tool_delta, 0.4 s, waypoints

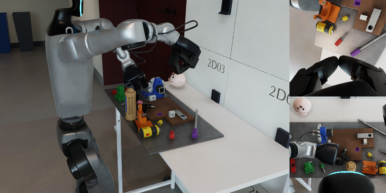R 116 293 859, -19 97 -14, 78 24 59, 0, tips -13 83 122, -12 91 121, -50 44 58. L -28 459 1044, 30 95 -2, -8 0 -100, 38, tips 11 59 125, 12 106 131, 46 41 54. Camera 514, 0 40 92, 100 -1 0

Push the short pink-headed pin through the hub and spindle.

R500499500500500500500t500500500i500500500m500500500 L502497500501501496506t500501500i500499500
